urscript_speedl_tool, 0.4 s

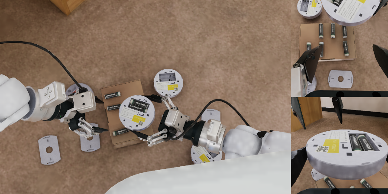R -29 976 262, -92 17 36, 36 -1 93, 97. L -111 967 248, 59 81 6, 16 -4 -99, 78. Camera 1192, 0 95 30, 100 0 0

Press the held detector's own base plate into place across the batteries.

speedl(in_tool([-0.001, 0.000, -0.001, 0.00, 0.00, 0.00]), a=5) # right
rq_move(109) # right
speedl(in_tool([-0.120, 0.014, -0.015, 0.33, -0.05, -0.60]), a=5) # left
rq_move(51) # left
